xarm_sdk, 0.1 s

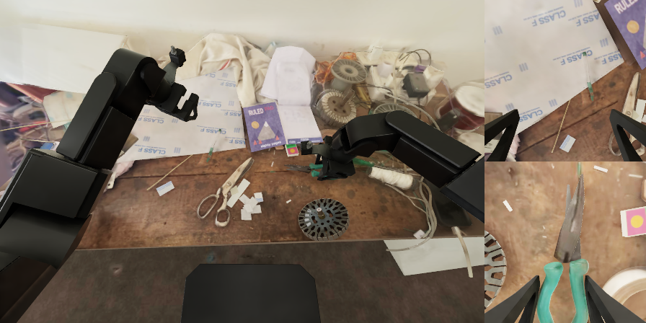R 498 -186 59, -1 24 -97, 100 -4 -2, 47. L 611 201 184, 32 -15 -94, -44 -90 0, 99. Base. Camera 218 27 600, 49 1 -87, 1 -100 -1
right.set_servo_cartesian([498.2, -186.5, 58.6, -179.0, -14.0, 87.6])
right.set_gripper_position(399)
left.set_servo_cartesian([611.3, 200.6, 183.5, -179.7, -20.4, -26.0])
left.set_gripper_position(843)
base.move(0.0, 0.0, 0.0)

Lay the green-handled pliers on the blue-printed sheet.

right.set_servo_cartesian([500.6, -184.4, 63.1, -179.6, -14.4, 88.2])
right.set_gripper_position(352)
left.set_servo_cartesian([611.3, 200.6, 183.3, -179.6, -20.5, -26.1])
